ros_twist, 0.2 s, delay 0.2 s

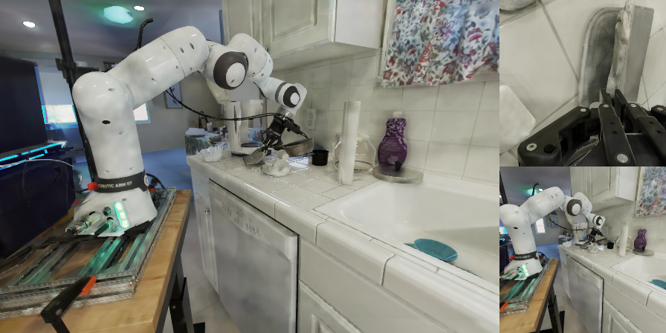R 486 434 60, -54 0 -84, -84 0 54, 9. Camera 270 -620 289, 13 95 -28, 99 -15 -5

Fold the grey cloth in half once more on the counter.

twist: {linear: {x: 0.000, y: -0.001, z: 0.003}, angular: {x: 0.00, y: 0.00, z: 0.00}}
gripper: {position: 0.000}
